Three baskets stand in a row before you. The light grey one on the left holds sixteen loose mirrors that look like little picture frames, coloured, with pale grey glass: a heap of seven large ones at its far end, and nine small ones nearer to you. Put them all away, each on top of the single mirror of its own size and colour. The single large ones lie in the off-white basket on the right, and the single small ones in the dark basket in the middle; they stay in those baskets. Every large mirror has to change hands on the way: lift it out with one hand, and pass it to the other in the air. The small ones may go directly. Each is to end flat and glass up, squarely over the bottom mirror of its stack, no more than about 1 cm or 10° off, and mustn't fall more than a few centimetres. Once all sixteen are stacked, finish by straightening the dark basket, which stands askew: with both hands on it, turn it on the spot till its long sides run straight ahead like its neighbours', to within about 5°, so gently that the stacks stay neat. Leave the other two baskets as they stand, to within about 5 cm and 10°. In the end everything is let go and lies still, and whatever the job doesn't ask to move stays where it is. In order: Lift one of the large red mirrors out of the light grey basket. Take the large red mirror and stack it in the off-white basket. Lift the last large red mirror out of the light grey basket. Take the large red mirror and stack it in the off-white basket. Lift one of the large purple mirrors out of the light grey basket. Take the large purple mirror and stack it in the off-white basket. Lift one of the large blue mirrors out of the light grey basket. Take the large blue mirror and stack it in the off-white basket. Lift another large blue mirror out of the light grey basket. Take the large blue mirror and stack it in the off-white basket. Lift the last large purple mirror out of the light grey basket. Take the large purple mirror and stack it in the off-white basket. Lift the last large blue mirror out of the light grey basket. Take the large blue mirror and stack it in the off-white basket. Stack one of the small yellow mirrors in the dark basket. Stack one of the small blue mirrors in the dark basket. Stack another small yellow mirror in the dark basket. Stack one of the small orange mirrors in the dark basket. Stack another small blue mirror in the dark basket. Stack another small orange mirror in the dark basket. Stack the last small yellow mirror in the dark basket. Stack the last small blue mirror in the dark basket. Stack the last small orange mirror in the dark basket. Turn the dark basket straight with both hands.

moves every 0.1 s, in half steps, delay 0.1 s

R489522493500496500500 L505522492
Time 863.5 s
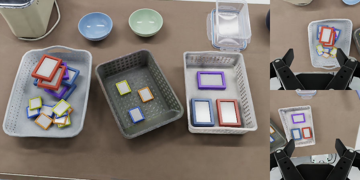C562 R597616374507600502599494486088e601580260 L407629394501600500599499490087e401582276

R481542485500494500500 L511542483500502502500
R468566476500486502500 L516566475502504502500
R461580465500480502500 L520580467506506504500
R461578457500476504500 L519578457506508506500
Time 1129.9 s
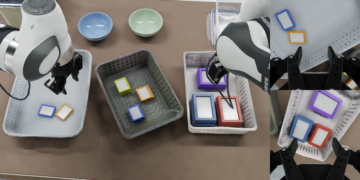C562 R570677355501600500592499540077e596578243 L443692357497600501553501585056e405579254

L426500449504472494500
L418504446504468494500
L418524448504464494500
L424540451504464494500
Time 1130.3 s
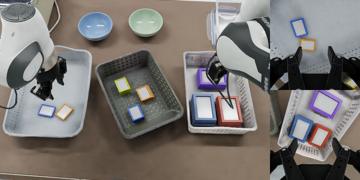C562 R570677355501600500592499540077e596578243 L432694352496600501541501591056e404579248

L437548454504466494500
L455542461503474492500
L472538470503480492500
L482532477504486494500
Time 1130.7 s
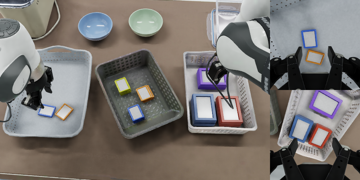C562 R570677355501600500592499540077e596578243 L424702349496600501529500596056e403580245

L489528481502488494500
L493526484502490494500
L495524488502490494500
L497524490500492494500
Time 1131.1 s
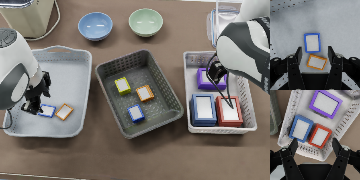C562 R570677355501600500592499540077e596578243 L423706348496600503526498597056e403580246

L497526490500492494500
L497526492498492494500
L497526492498492494500
L497520492498492496500
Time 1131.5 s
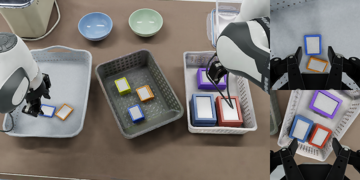C562 R570677355501600500592499540077e596578243 L422708347497600503524498597056e403580247

L499514492500494496500
L499510492500494496500
L499506492
L499506492
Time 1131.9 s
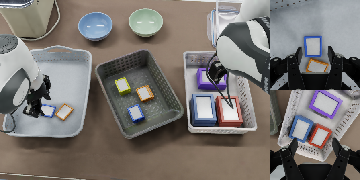C562 R570677355501600500592499540077e596578243 L422710347497600502523498597056e404579249

L499504492
L499504492
L500502494
hold
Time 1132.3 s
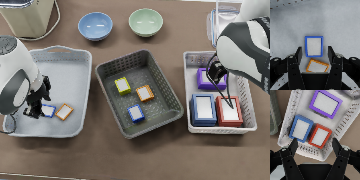C562 R570677355501600500592499540077e596578243 L422711346498600502520499598056e404579249

hold
L500496500
L500496500
L498496500
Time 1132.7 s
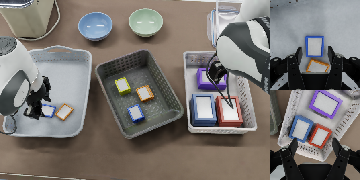C562 R570677355501600500592499540077e596578243 L422711346498600502520498598056e404579249

L498496500
L498496500
L498496500
L500496498
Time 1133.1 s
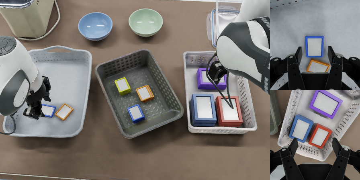C562 R570677355501600500592499540077e596578243 L422711346499600502521498598056e404579248

L500496498
L500504498
L500510498
L500518498
L500522498
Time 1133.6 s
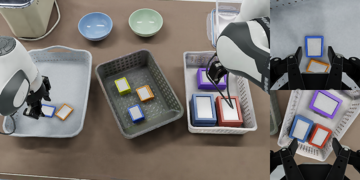C562 R570677355501600500592499540077e596578243 L422711346499600503521498598056e404579248

L500526500
L502530500
L502528502
L504524504
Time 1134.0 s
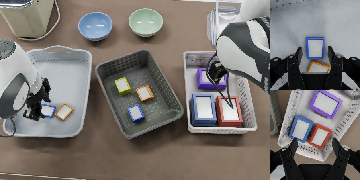C562 R570677355501600500592499540077e596578243 L422713346499600504521497598056e404579248

L504522506
L504520506
L504520506
L504520506
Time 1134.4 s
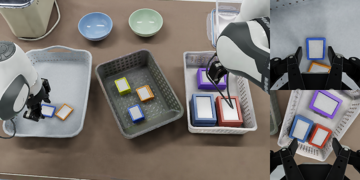C562 R570677355501600500592499540077e596578243 L422713346499600504521497598056e405579249

L504518506
L504512506
L503504508
L503498508
